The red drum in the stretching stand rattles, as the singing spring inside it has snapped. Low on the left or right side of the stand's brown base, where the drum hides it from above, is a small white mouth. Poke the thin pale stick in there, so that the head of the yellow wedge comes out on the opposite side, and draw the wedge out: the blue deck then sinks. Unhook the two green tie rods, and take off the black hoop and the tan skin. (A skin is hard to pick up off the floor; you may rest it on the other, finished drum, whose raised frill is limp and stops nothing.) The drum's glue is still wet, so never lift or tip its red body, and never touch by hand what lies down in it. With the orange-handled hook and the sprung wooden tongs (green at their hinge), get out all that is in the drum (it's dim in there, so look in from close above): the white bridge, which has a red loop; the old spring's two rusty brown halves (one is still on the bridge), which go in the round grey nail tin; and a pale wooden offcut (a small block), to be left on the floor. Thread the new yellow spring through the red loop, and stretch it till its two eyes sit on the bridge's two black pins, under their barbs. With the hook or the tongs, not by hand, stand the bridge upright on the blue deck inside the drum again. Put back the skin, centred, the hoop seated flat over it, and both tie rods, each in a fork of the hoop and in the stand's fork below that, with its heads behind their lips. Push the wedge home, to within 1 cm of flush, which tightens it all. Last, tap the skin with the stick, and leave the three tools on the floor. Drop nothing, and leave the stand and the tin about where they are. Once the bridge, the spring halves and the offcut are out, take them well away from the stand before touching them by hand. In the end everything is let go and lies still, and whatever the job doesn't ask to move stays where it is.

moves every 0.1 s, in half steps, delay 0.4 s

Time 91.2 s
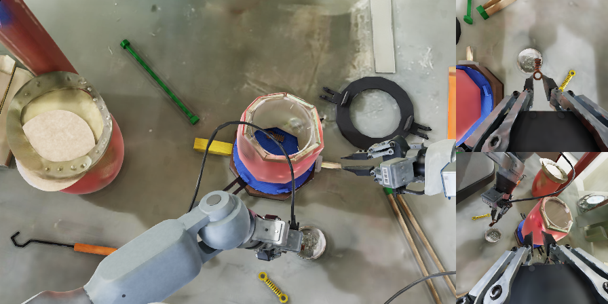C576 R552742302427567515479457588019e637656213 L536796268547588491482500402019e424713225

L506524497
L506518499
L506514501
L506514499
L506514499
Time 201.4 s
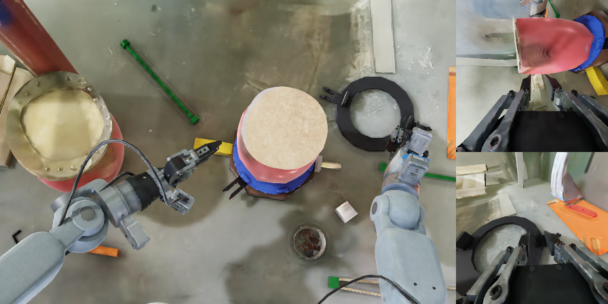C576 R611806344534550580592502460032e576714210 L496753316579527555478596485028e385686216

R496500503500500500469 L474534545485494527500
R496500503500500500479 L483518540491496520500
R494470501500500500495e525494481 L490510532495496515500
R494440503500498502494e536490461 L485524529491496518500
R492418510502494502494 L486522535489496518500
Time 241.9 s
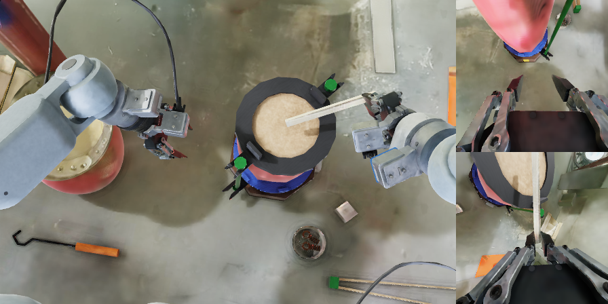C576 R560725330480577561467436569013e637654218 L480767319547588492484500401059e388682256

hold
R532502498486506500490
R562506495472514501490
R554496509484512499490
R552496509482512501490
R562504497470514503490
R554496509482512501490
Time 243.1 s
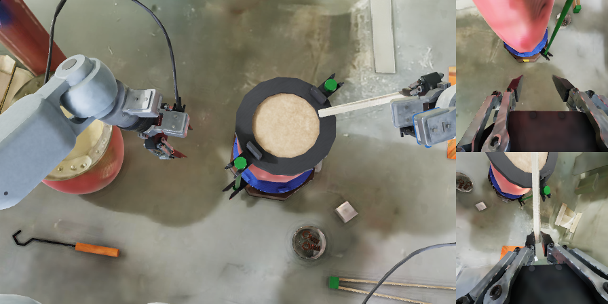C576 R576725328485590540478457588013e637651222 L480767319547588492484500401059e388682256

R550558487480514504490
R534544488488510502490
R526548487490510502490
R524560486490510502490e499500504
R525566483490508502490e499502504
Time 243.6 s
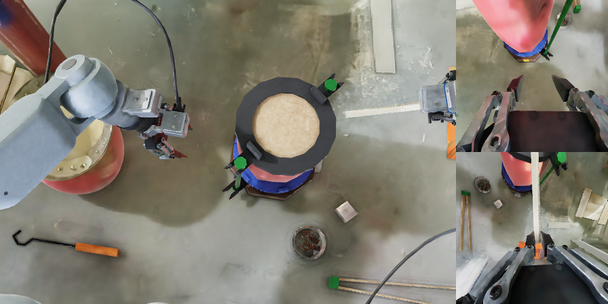C576 R590732326487597520490478597013e636652228 L480767319547588492484500401059e388682256

R525566483494508501490
R520568484496508503490
R518576476494508501490
R511552484496506501490
R512552486496506501490
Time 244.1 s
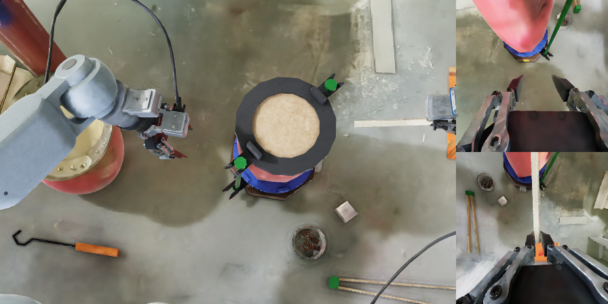C576 R597746323486598514498486599013e635653229 L480767319547588492484500401059e388682256

R516562487496506503490
R519576478494508503490
R515554483496506501490
R513552483496506501490
R514560485496506501490
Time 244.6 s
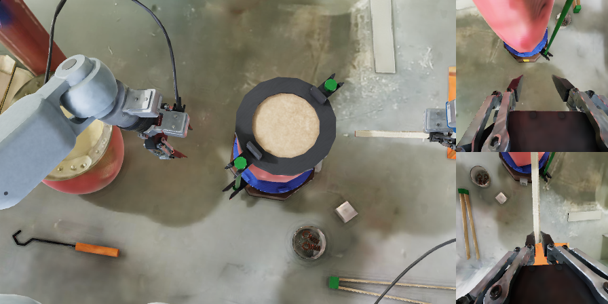C576 R600760319486598512504489599013e634657228 L480767319547588492484500401059e388682256

R519576478494508501490
R513554483496506501490
R516552485496506501490
R516562485496506503490
R517576479494508503490
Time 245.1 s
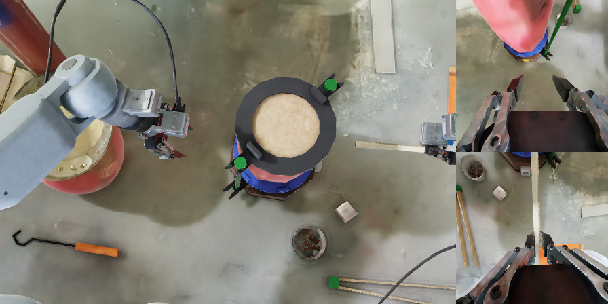C576 R604775315485598509510492599013e632662228 L480767319547588492484500401059e388682256

R517554481496506501490
R516552485498506500490
R516562485496508501490
R517576479494508501490
R518552485496506501490
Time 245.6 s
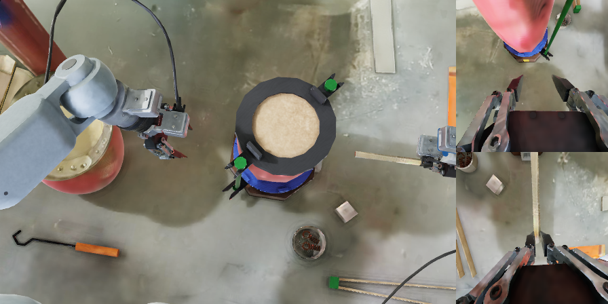C576 R607790311484598507515496599013e628668230 L480767319547588492484500401059e388682256

R518550485498506500490
R512556490498506500490
R504558489
R505548495
R508530499
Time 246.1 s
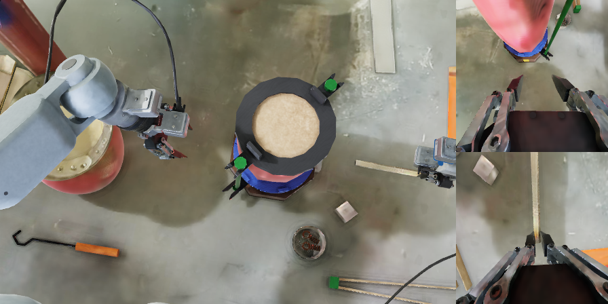C576 R610804308483598505520499598013e624675232 L480767319547588492484500401059e388682256

R508518497
R506508499500500500523
R502504498500500500523
R502502498500500500520
R500502498500500500507
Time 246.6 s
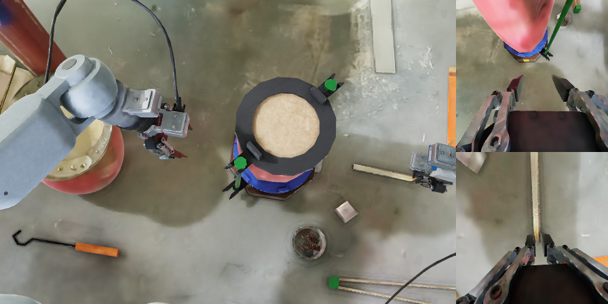C576 R610814307483598504522500598013e619680236 L480767319547588492484500401059e388682256

hold
hold
hold
hold
R502468500
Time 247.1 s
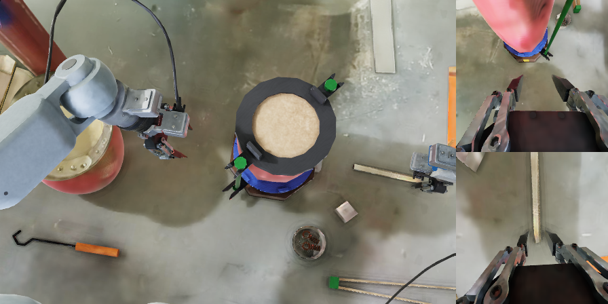C576 R611815307483598504522500598035e619680236 L480767319547588492484500401059e388682256

R502434500
R501412506
R490412510
R487414508
R491412506
R495446505
R493478505
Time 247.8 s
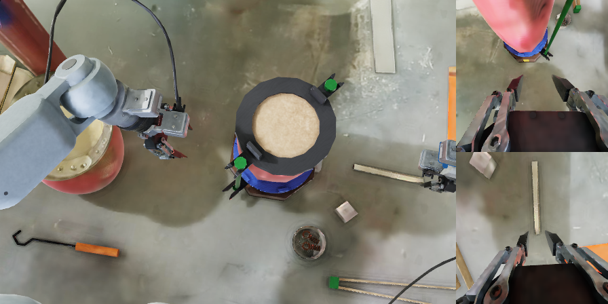C576 R612803306483599504523500597035e625674231 L480767319547588492484500401059e388682256

R494498501
hold
hold
hold
hold
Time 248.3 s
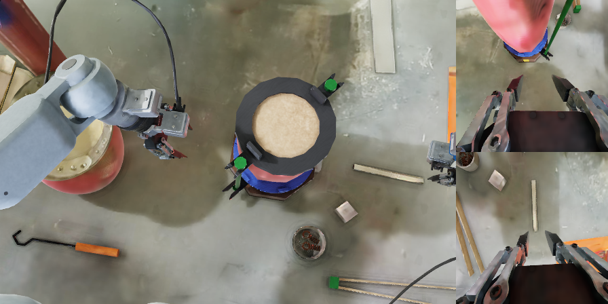C576 R611790307483598504522499598035e630667227 L480767319547588492484500401059e388682256

hold
hold
hold
hold
hold
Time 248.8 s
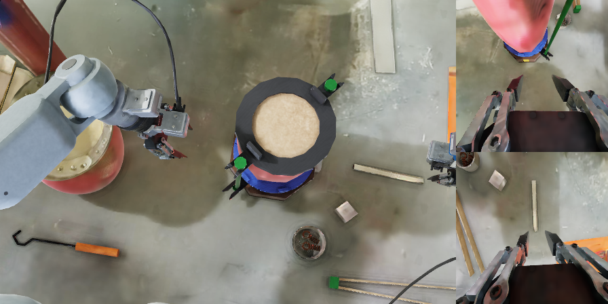C576 R611790307483598504522500598035e630667227 L480767319547588492484500401059e388682256

hold
hold
hold
hold
hold
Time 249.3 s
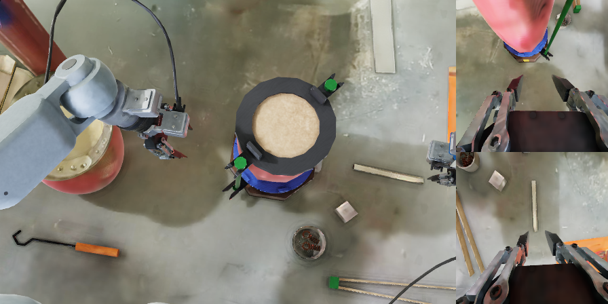C576 R611790307483598504522500598035e630667227 L480767319547588492484500401059e388682256

done
